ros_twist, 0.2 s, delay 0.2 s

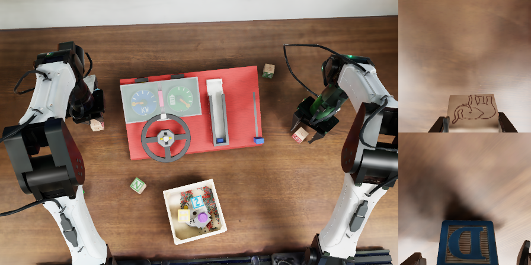R 347 -277 29, -26 29 -92, -75 -67 0, 55. L 405 303 52, -10 -1 -99, 16 -99 0, 29. Camera 34 36 895, 36 -2 -93, -4 -100 1

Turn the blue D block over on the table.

right_twist: {linear: {x: 0.000, y: 0.000, z: 0.000}, angular: {x: 0.00, y: 0.00, z: 0.00}}
right_gripper: {position: 0.056}
left_twist: {linear: {x: -0.005, y: 0.001, z: -0.031}, angular: {x: -0.01, y: 0.02, z: -0.01}}
left_gripper: {position: 0.000}
